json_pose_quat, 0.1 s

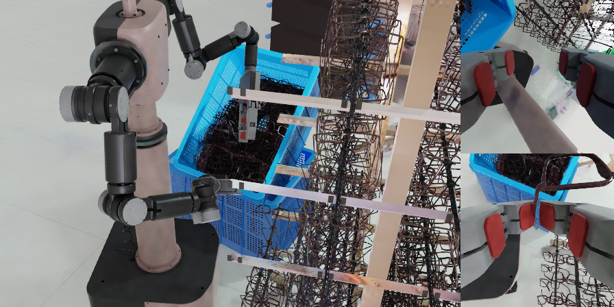R 302 -54 664, 11 75 -65, 99 -6 9, 9. L 350 215 717, 1 -65 -76, 31 -72 62, 74. Camera 448 -1503 1821, -8 82 -56, 100 10 0
{"right": {"position": [0.302, -0.054, 0.664], "rotation": [0.253, -0.650, -0.636, -0.330], "gripper": 0.009}, "left": {"position": [0.350, 0.215, 0.717], "rotation": [0.342, 0.926, 0.150, -0.053], "gripper": 0.074}}

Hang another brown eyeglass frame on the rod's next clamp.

{"right": {"position": [0.310, -0.065, 0.663], "rotation": [0.246, -0.660, -0.628, -0.331], "gripper": 0.008}, "left": {"position": [0.354, 0.222, 0.715], "rotation": [0.321, 0.932, 0.158, -0.055]}}
